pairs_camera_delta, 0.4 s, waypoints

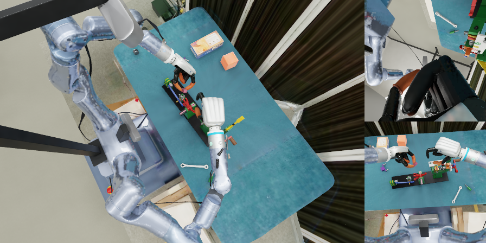R 60 -70 727, -76 -25 59, 7 -95 -31, 28, tips -37 93 115, -58 118 140, -43 77 79, -57 76 66, -73 78 56. L 3 -132 765, 3 98 20, 88 -12 45, 13, tips 11 97 114, 35 116 139, 30 83 80, 44 81 69, 59 84 56. Camera 1051, 0 -24 -97

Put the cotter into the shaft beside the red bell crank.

R: position x=-28 y=-51 z=+10 rotation rx=+0.0 ry=-5.6 rz=-2.4 grip=-1 thumb thumb_x=+0 thumb_y=+0 thumb_z=-1 index index_x=+0 index_y=-1 index_z=+0 | L: rotation rx=-0.1 ry=+0.0 rz=-0.1 grip=-13 thumb thumb_x=+0 thumb_y=+0 thumb_z=+0
